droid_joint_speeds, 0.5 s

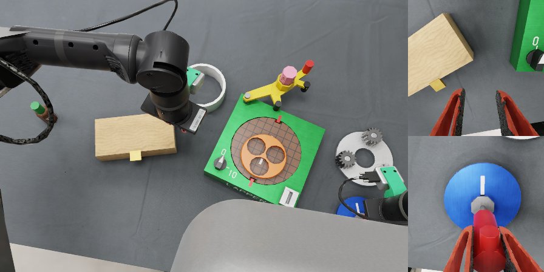R joints 17 120 -37 -24 -88 74, 258 -275 88, -2 -1 -100, 19 -98 1, 22. L joints -37 148 -59 6 88 -70, 373 159 178, -1 -1 -100, -31 -95 1, 27. Camera 160 73 787, 31 4 -95, 13 -99 0

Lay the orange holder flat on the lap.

[-0.02, 0.00, -0.02, -0.02, 0.01, -0.02, 0.89, 0.00, 0.00, 0.00, 0.00, 0.00, 0.00, 0.72]
